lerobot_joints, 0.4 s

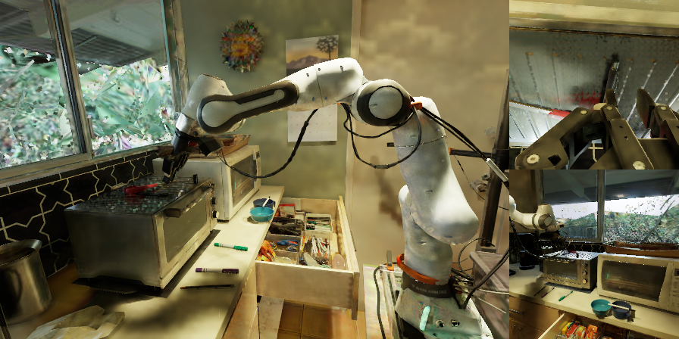R joints 12 14 -2 -89 3 134 -4, 753 133 316, 49 11 -87, -20 98 1, 27. Camera 203 765 517, 36 -90 -23, -93 -36 -4
{"j1.pos": 11.7, "j2.pos": 14.2, "j3.pos": -2.2, "j4.pos": -89.1, "j5.pos": 2.7, "j6.pos": 134.4, "j7.pos": -3.8, "grip.pos": 31}

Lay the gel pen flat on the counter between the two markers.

{"j1.pos": 12.1, "j2.pos": 18.8, "j3.pos": -2.9, "j4.pos": -83.0, "j5.pos": 1.1, "j6.pos": 132.8, "j7.pos": -1.2, "grip.pos": 31}
